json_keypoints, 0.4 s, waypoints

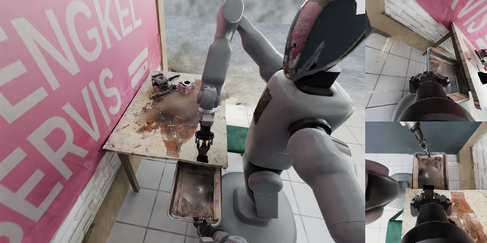R 299 -2 79, -2 23 -97, 100 4 -1, 40. L 299 281 -70, 50 -48 -72, 3 -82 57, 12. Camera 304 545 803, 13 -71 -69, -98 -19 0
{"right": {"points": [301.3, -28.8, 195.4, 269.4, -2.8, 78.8, 329.5, -0.5, 78.3]}, "left": {"points": [239.1, 338.3, 16.2, 299.7, 267.6, -61.2, 298.6, 293.6, -79.3]}}

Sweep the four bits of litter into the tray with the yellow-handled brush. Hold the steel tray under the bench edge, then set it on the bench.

{"right": {"points": [351.3, -67.7, 195.0, 340.3, -40.8, 78.2, 360.3, -40.3, 78.1]}, "left": {"points": [303.0, 341.7, 17.6, 364.8, 276.2, -62.4, 364.2, 292.6, -73.8]}}
